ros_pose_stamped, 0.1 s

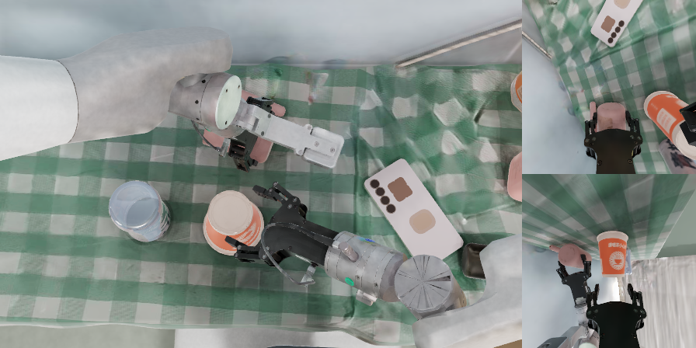R 273 67 139, 42 76 -50, -88 48 0, 69. L 411 58 63, 12 -26 -96, -92 34 -21, 69. Camera 124 55 928, 26 0 -97, -1 -100 0
right_pose: {position: {x: 0.2731, y: 0.0673, z: 0.1395}, orientation: {x: -0.441, y: 0.746, z: 0.255, w: 0.429}}
right_gripper: {position: 0.0687}
left_pose: {position: {x: 0.4109, y: 0.0578, z: 0.0628}, orientation: {x: 0.558, y: -0.817, z: 0.144, w: 0.025}}
left_gripper: {position: 0.0689}

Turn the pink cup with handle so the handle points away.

right_pose: {position: {x: 0.2731, y: 0.0672, z: 0.1392}, orientation: {x: -0.440, y: 0.746, z: 0.255, w: 0.429}}
right_gripper: {position: 0.0700}
left_pose: {position: {x: 0.4098, y: 0.0572, z: 0.0587}, orientation: {x: 0.560, y: -0.815, z: 0.145, w: 0.028}}
left_gripper: {position: 0.0286}
